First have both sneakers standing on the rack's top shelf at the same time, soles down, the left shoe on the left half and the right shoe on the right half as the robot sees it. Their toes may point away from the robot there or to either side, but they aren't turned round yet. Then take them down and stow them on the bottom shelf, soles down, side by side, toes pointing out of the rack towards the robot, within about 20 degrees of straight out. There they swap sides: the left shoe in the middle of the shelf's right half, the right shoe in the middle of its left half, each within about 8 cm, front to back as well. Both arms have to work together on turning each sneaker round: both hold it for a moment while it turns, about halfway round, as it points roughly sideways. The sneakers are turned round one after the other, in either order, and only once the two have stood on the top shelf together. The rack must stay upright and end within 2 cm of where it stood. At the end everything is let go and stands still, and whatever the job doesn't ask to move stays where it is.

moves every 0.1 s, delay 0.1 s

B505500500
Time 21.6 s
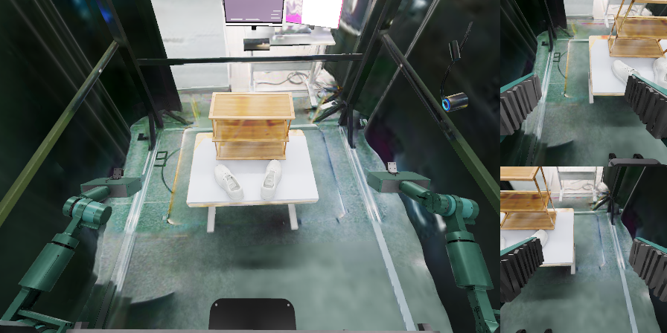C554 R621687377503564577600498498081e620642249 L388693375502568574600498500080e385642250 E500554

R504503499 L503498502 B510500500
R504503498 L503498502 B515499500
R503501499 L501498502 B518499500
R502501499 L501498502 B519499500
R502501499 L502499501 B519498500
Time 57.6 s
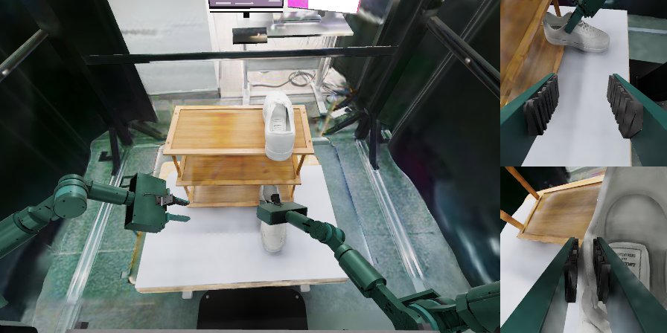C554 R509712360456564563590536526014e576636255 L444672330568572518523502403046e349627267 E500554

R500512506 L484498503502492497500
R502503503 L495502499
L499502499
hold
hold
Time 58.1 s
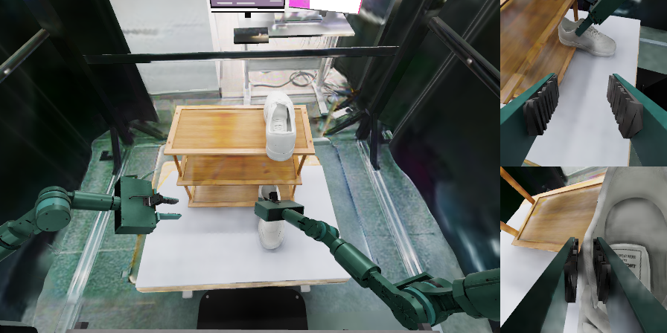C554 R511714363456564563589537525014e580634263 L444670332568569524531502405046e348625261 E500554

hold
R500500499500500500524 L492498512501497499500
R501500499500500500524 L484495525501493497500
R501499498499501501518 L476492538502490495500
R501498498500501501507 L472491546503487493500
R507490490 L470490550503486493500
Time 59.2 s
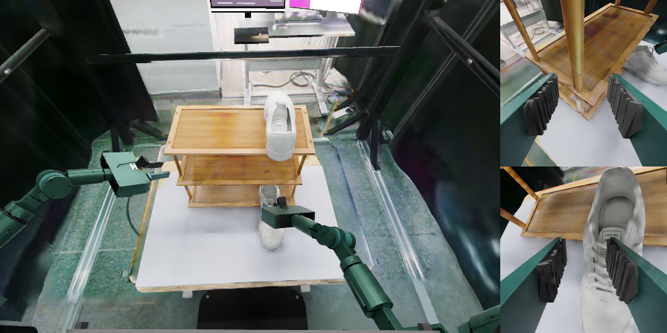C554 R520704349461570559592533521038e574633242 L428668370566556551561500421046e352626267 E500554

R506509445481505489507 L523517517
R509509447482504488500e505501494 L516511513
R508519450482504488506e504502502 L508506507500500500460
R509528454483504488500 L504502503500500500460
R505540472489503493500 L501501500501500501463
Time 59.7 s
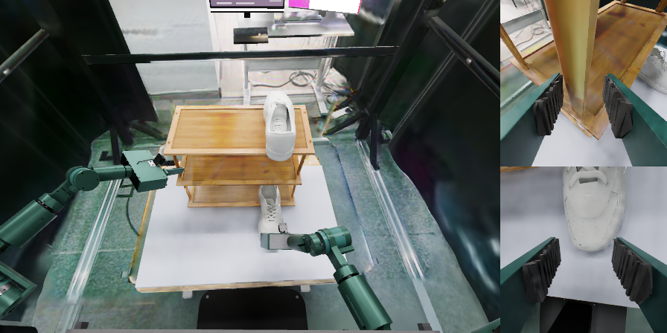C554 R525715318486594530599514502049e570630236 L436674378565556552562500422026e361629273 E500554

R501549489496501497500e514510524 L500500500500500500475
R501542498e520512526 L500500499499500499481
R503532503 L501500499499500499481
R500515503 L501501499498499499481
R500503501e505502505
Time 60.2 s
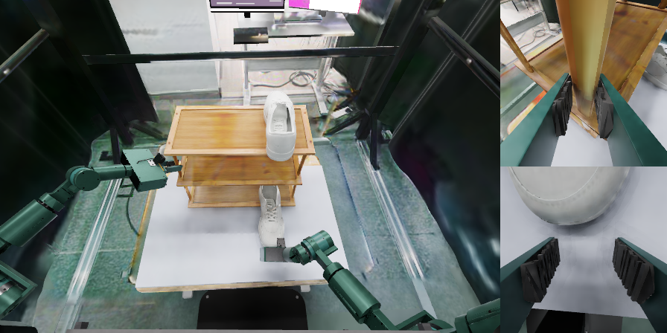C553 R524733314488596526599512502049e574633244 L436674378565556552561503421021e361629274 E500554

Re505502502
hold
hold
hold
R499501510499501501500
R498501520499502501500
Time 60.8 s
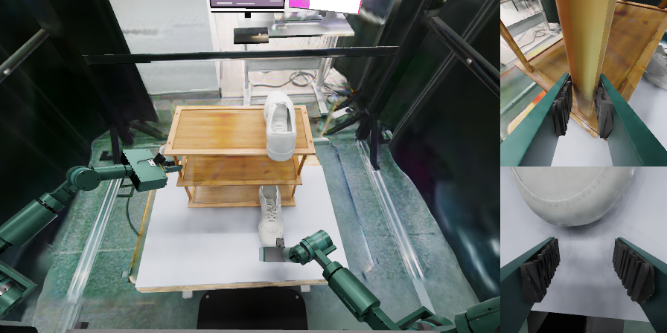C554 R524733315488596526599513501049e575633246 L436674378565556552561503421021e361629274 E500554

R499494526
R500488527e511502529
R502486528e515503530
R504487528
R503487526
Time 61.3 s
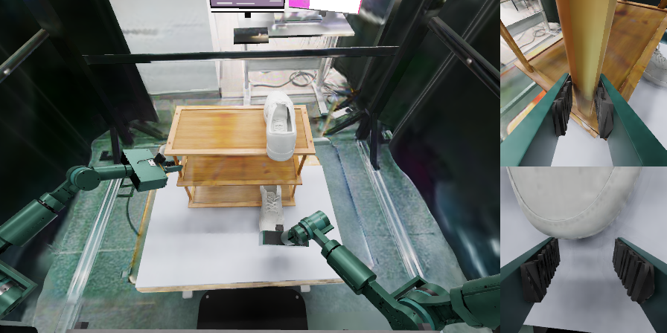C553 R524728328487596525599513500049e577633260 L436674378565556551561503420021e361629274 E500554

R502486526
R502490530e507495532
R502495534e507492538
R504497535
R503498532
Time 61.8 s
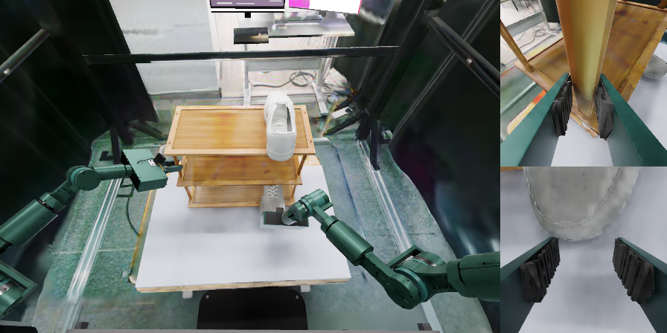C553 R525725343487596525599513500049e578631273 L436674378565556551561503421021e361629274 E500554

R501499519
R500498507
hold
hold
hold
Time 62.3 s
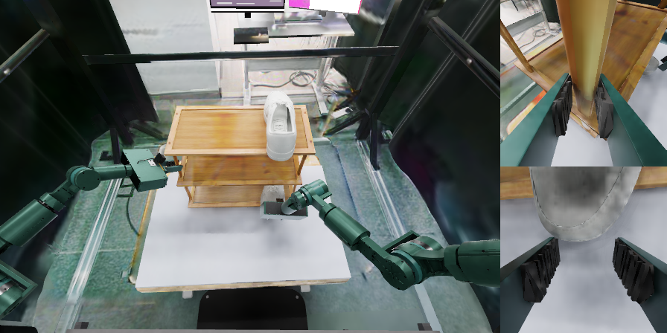C553 R525723349487596526599513500049e578629276 L436674378565556551561503421021e361629274 E500554

hold
R500492484 L500499500500500500517
R501484467 L499499500500500500517
R500472458500499499500 L498499499504503503512
R499460460 L497499499504502503500
R497449474501499500500e513507483 L488490491502502502500
R496443488501498501500e510503500 L478482484502502501500
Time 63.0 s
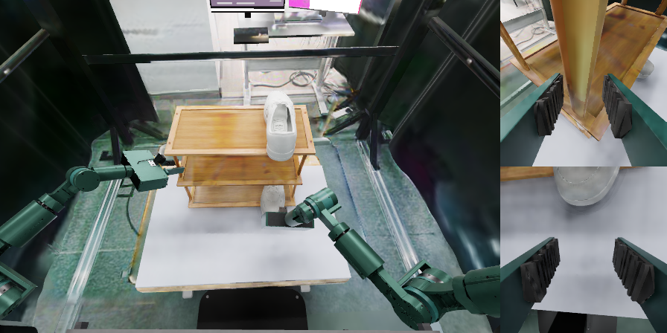C554 R525709333488596526599513500049e581634263 L436673376566555551562498422037e359628273 E500554

R496440499 L475479467500506503500
R495440501502499500500 L478480452497511504500
R494439503502499501495 L494492444494517505500
R494439502501499501495e493491525 L510504441492522505500
R495439503502499501495e492488531 L519508439491524505500
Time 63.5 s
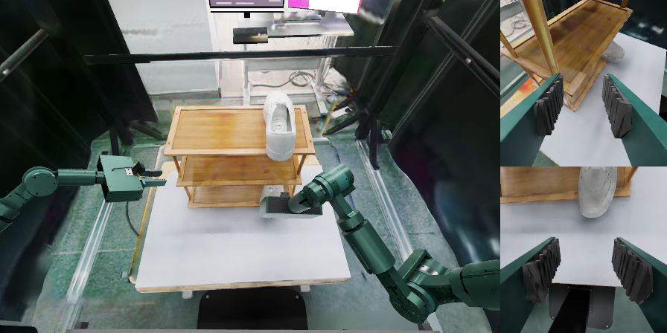C554 R523677332486595528599514503047e580632268 L429666354571562534548492413037e345622267 E500554

R494438503 L519507441491524505500
R495438503502499500500 L519507441492525504500
R493437503e484476536 L518507442492524504500
R494438503502499501500e485472540 L518507441491524504500
R495438504 L519507441491525504500
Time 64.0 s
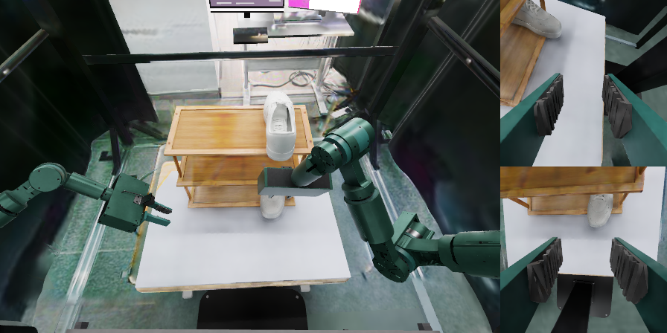C554 R520641334485594531599514505044e571620286 L441670318570570485506473404037e347620274 E500554

R495438507502498501494 L519506443492524503500e526510515
R494438510502498501494 L519506444492523503500e529512513
R496445523502499501495e493457542 L515506455493519502500
R497451535502499501500e501457543 L511504466495516501500
R501466549503499501500 L506502483499509500500
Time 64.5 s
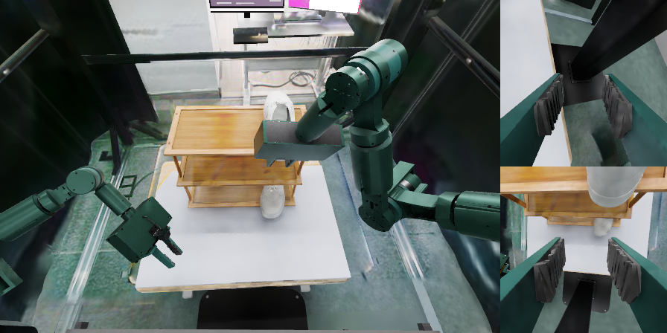C554 R518614341483593533598516508038e564604302 L449673294556568452478457412037e357623281 E500554

R500479555503498501500 L502500496501504499500
R502491548
R502497538e514486518
R501499520e511492511
R501499506
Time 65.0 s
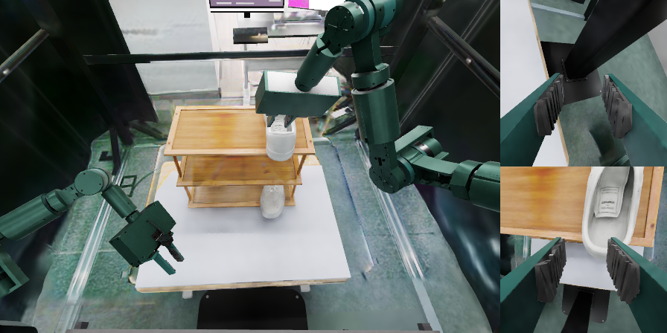C554 R519607364482592536598516510038e568592314 L450673291553567449474456414037e359624282 E500554

hold
hold
R497515504501498500500
R494529509
R494534510500498500500
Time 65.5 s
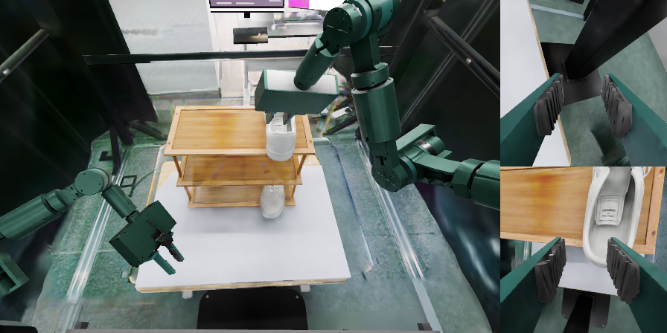C554 R517611366480591537598517511038e570594314 L450673291553567449472457414037e359624282 E500554

R494532511
R495528509
R496523508e509506500
R496520508e509504502
R497519508
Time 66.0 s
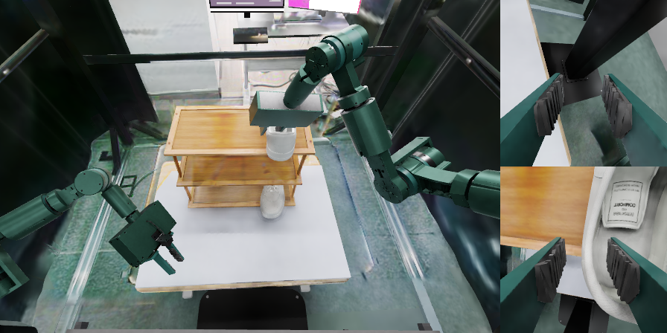C554 R514625371480591537598516513038e573599312 L450673291553567449472457414037e359624282 E500554

R498511504
R500503500
hold
hold
hold
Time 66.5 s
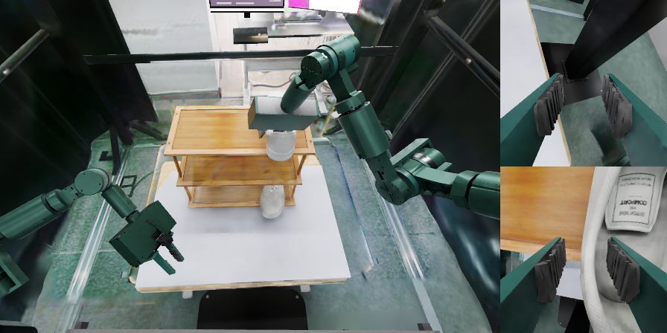C554 R513628372480591536598517513038e573600312 L450673291553567449472457414037e359624282 E500554

hold
R500501500500500500463
R500501501500499500463
R500501501500500500472
R500500500500500500483
R500500499500499500488
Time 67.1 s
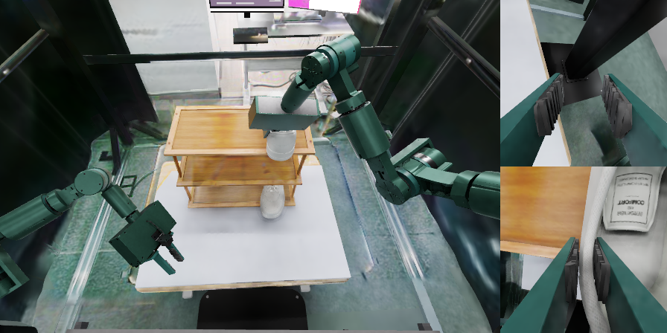C554 R514628372480591536598516512013e574600312 L450673291553567449472457414037e359624282 E500554

R500499500500500500488
R499484496500498500488
R499468491500496500490
R497475469500487500490e507496506
R496487448501479500490e513510499
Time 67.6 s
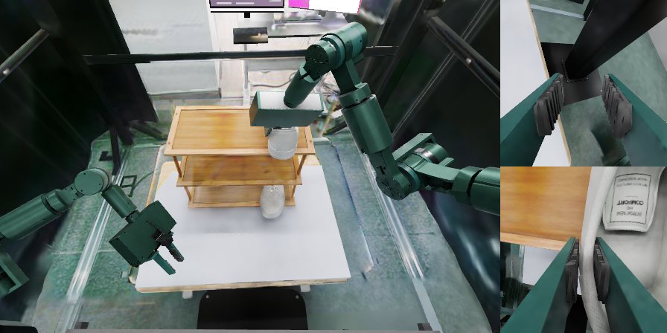C554 R513619366477591535596516521013e574599313 L450673291553567449472457414037e359624282 E500554

R497496439500476500490
R497499440500476500490
R497499440500475500490
R497499439500475500490
R496500439500476500490
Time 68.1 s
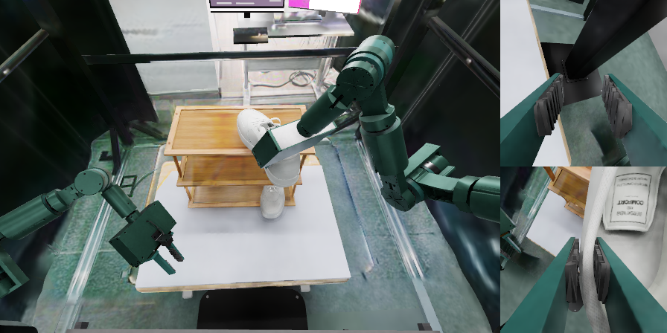C554 R512619333465591520577516561013e578606309 L450673291553567449472457414037e359624282 E500554

R496501439500476500490
R495513444500475500490
R495526449500475500490
R495543464500479500490e525524486
R495555476500483500490e533526486
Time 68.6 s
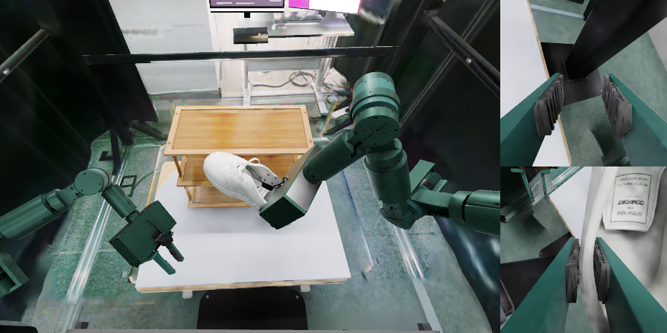C554 R509626308459591506547516587013e580613303 L450673291553567449472457414037e359624282 E500554

R496561486500486500490
R496562489500487500490
R496563489499488499490
R496562490499488499490
R496562490500487500490 L512501507
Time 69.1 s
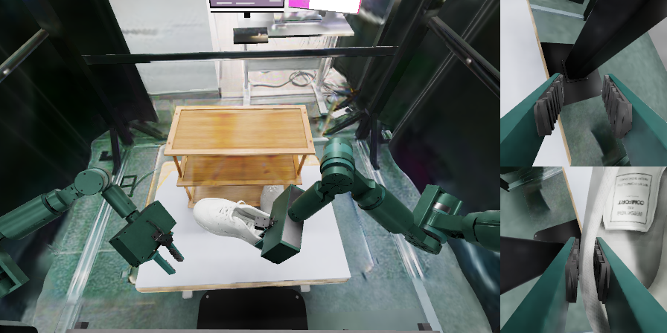C554 R507658301460591494523516596013e595625294 L450673291553567449472457414037e360624283 E500554

R495562490500487500490 L524501514
R495560490500488500490 L538499522
R495558491500488501490 L546499527501499500500
R496548492499490501490 L549498528
R496538493499493500490 L548499528
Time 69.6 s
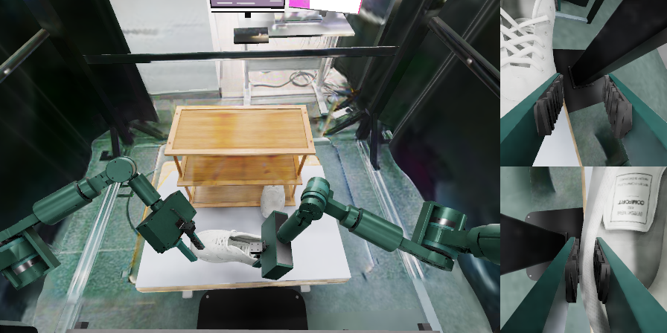C554 R505692296463592485499516599013e599629287 L468674302553568449473457414037e376624293 E500554

R497519496500496500490e494503492 L539499523
R498504498 L530498517
L515499508
L505499502
hold
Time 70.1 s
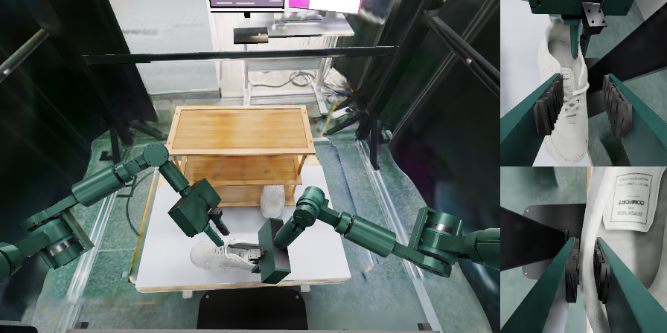C554 R504697295463592483496516599013e598630285 L481673309554568450473458414037e390622300 E500554

hold
L506513492499499499500
L512526485498498497500
L515531481498499497500
L516529481499499498500
L516523483
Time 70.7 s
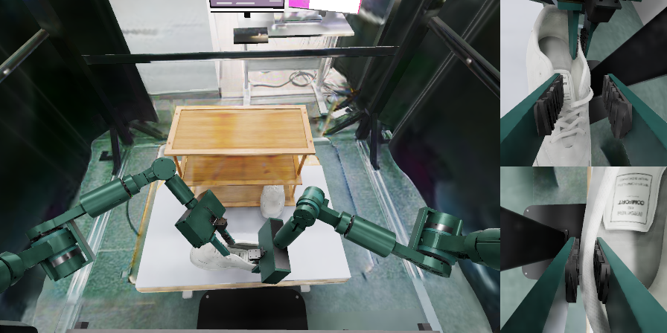C554 R504697295463592483496516599013e598630285 L487684303557565450473457414037e393626295 E500554

L514518486
L513514489
L511512490
L507507494499500500464
L503503497499500500464
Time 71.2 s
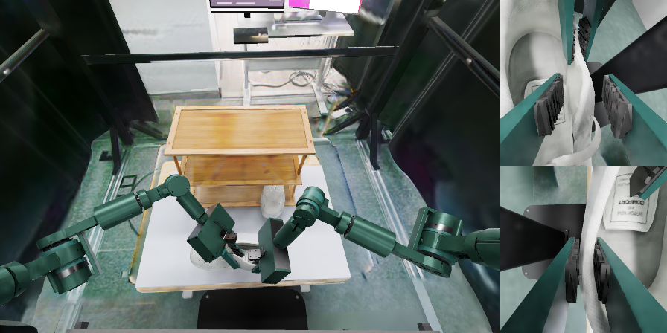C554 R504697295463592483496516599013e598630285 L493692297557565449473457414028e398628291 E500554

L501501499500500500473
L500501500500500500484
L501500501500499500487
L501500501500499500487
L500501500500500500487
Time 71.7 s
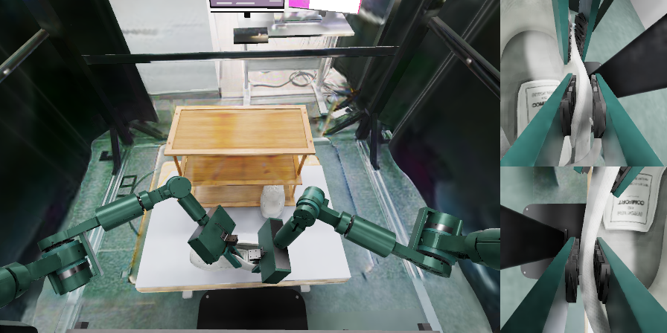C554 R504697295463592484494515599013e598630285 L492692297557564449472457414014e398628290 E500554

R500500501500498500490 L500500500500497500490
R500500502500495500490 L500500500500494500490
R500500504500490500490 L500501500500490500490
R499501506500487500490 L499502501500486500490
R498502509500484500490 L498503502500483500490
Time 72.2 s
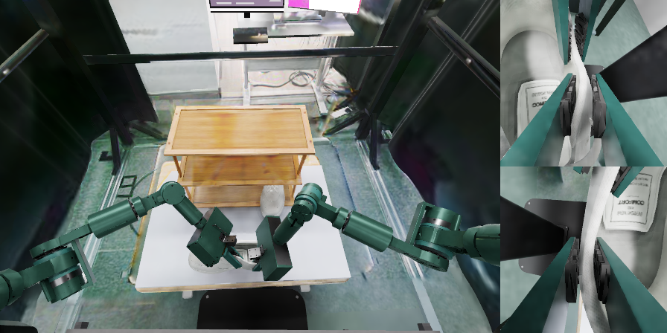C554 R504698297466592479481515597013e595627289 L492692297563565457484457411014e392631284 E500554

R497502510499482500490 L498504502500482500490
R497502512499482500490 L498504504500481500490
R496502513500482500490 L497505505500481500490
R495502512500484500524 L498505505500482500490
R495502512500486500524 L498505505499483500490
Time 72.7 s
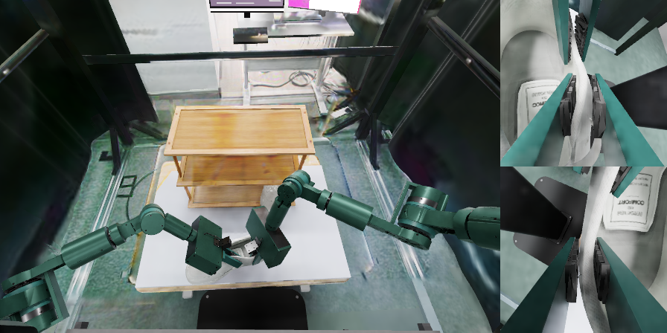C554 R503699302473591469454516587015e586620297 L492694299573565479513456411014e384636270 E500554

R496493516500488500519 L498505506500485500490
R500486521500491500507 L498504506500485500490
R502473527501496501500 L498504506501484500490
R505465530 L498505506501484500490
R516463526501507504500 L489509519501484500490
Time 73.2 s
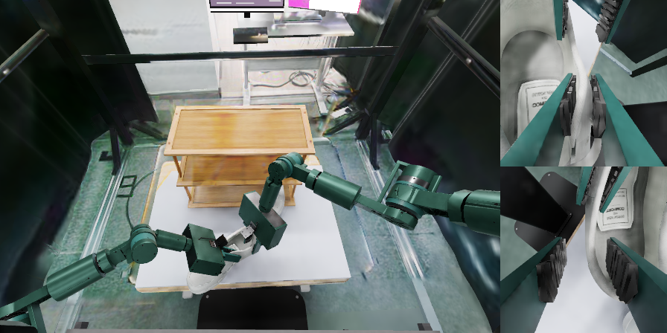C554 R501691312477591466442515580036e581613303 L490697304576565502540457419014e382638255 E500554

R528465521502514507500 L480513532501482500490
R538479517503518508505 L473516544502479500490
R538489514504520510505 L470518550502476499490
R538493512504521511505 L472517555502475500490
R538493512504522510500 L476515556502476500490
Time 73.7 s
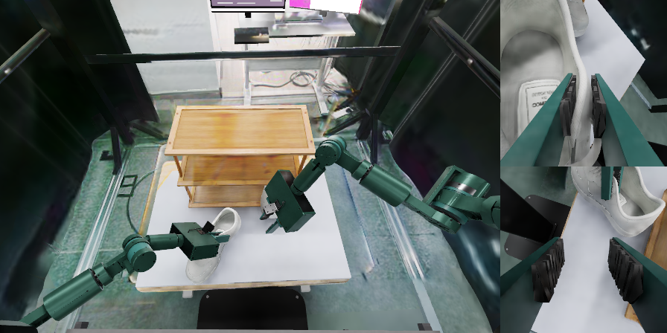C554 R516675323451586484473503596042e611620300 L476706327567565536571458443014e389639245 E500554

R538493512503522510500e557518461 L484510557502479500490
R537492512504522511500e553515457 L489506560502480500490
R537493511504522510506 L494504558502481499490
R536493510504521510506 L496503556502483499490
R531494510503518508500 L499510536502490500490
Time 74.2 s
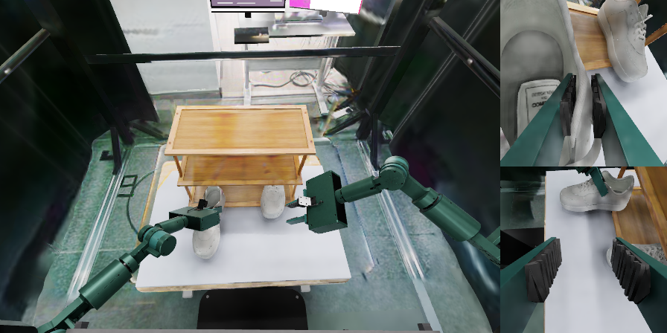C554 R534669330433573514517497599048e638627282 L469711357549564560587459473014e406639249 E500554

R526495508503515506500 L502515518501496500490
R514498504502507503500 L501511506e498500511
R506503500 L500503502e494501505
R501502500
hold
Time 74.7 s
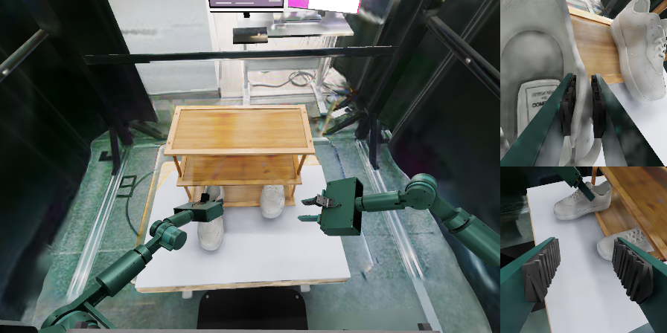C554 R537670329432569523531498595048e643629269 L467716360547563562588458477014e408640253 E500554

hold
hold
hold
R508498513501503502500 L499500499501500500523
R516495527502507504500 L499500499500500500523
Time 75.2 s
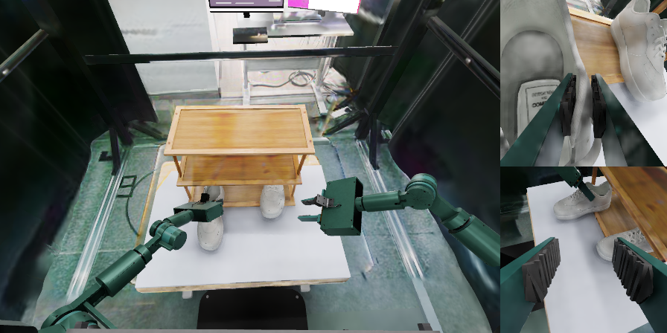C554 R538669331431568525531498595048e644629269 L467716360547563562588459476019e408640252 E500554

R524492540502511505500 L499499498500500500518
R528491547502513506500 L498499498500500500506
R530490551503514507500 L492491489
R530491551503514507500 L487483481
R516500552502512506500 L482484465496499503500e481502465
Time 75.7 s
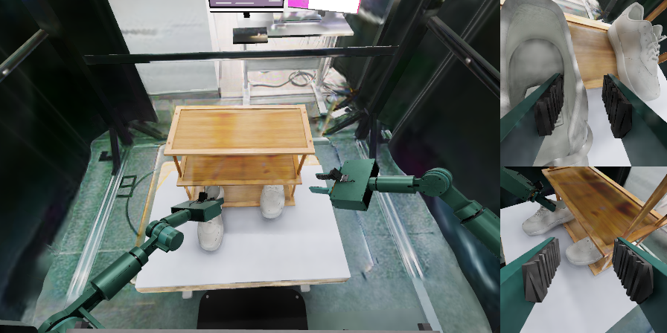C554 R551665353432560542551498586048e647627270 L465711358547562563588459475037e406640249 E500554

R503508553502510505500 L480485453492498506500e485500460
R485515540501505503500 L485497446487497511506
R473521527 L490508446482495513506
R475518516 L495510447481495513507e514496487
R483511512 L495510448482495513500e507497494
